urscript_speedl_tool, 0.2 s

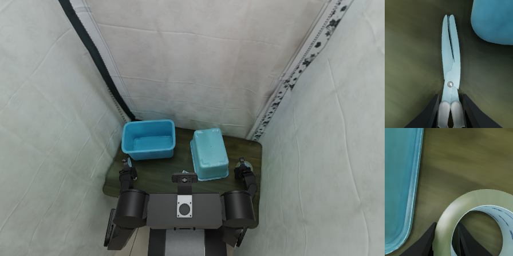R 312 1295 463, -12 76 63, 98 1 18, 23. L -399 1329 457, -16 84 52, 96 1 28, 25. Camera 1348, 1 86 51, 100 -1 0

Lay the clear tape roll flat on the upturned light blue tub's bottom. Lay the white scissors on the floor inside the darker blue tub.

speedl(in_tool([0.102, -0.010, -0.115, 0.03, 0.08, 0.03]), a=5) # right
rq_move(255) # right
speedl(in_tool([0.069, -0.059, -0.183, 0.31, 0.54, -0.25]), a=5) # left
rq_move(255) # left
